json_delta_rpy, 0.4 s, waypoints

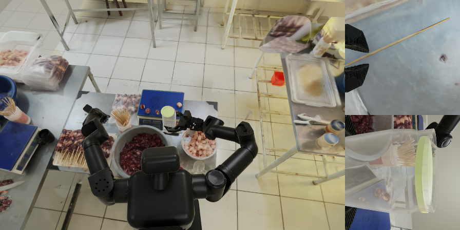R 502 -21 199, 35 89 -29, 93 -36 0, 90. L 605 463 15, 25 24 -94, 82 -56 8, 22. Camera -180 -44 1427, 51 -2 -86, -6 -100 -1

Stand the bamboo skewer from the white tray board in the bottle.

{"right": {"position": {"x": 0.1, "y": -0.3, "z": -0.3}, "rotation": {"roll": 0.1, "pitch": 0.1, "yaw": 0.0}, "grip": 0.52}, "left": {"position": {"x": 0.0, "y": 0.0, "z": -2.0}, "rotation": {"roll": -0.2, "pitch": -0.4, "yaw": 0.4}, "grip": 0.00}}
